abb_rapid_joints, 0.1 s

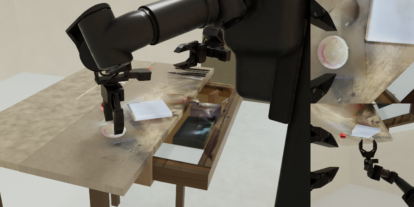R joints -56 -62 76 -79 60 -57 -49, 388 -132 159, 9 100 0, 0 0 100, 52. L joints -58 74 -83 -127 -17 28 -71, 335 279 8, 0 0 -100, -89 46 0, 101. Camera -451 999 542, 60 -71 -38, -76 -65 1
T_ROB_R: MoveAbsJ [-56.0,-61.5,75.9,-79.1,59.9,-56.8,-49.4], vmax, fine, tool0;
T_ROB_R: g_MoveTo 51.9;
T_ROB_L: MoveAbsJ [-58.4,73.5,-83.5,-127.0,-17.4,27.9,-71.2], vmax, fine, tool0;
T_ROB_L: g_MoveTo 100.8;

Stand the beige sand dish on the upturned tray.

T_ROB_R: g_MoveTo 52.4;
T_ROB_L: MoveAbsJ [-58.2,73.2,-83.7,-126.4,-17.7,27.3,-70.9], vmax, fine, tool0;
T_ROB_L: g_MoveTo 62.2;
